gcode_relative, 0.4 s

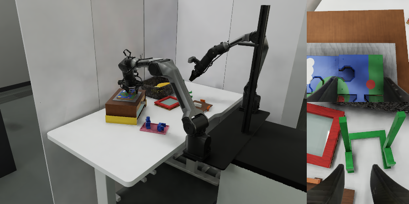R 350 -237 154, 54 10 -84, 18 -98 0, 28. L 513 135 136, 27 -48 -84, -88 -48 -1, 45. Camera -441 1112 636, 59 -71 -38, -77 -64 1

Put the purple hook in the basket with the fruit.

T1 G91 G1 X-0.3 Y2.2 Z0.4 A0.1 B-0.1 C0.1 S27.9
T2 G91 G1 X0.0 Y0.0 Z0.0 A0.0 B0.0 C0.0 S34.1
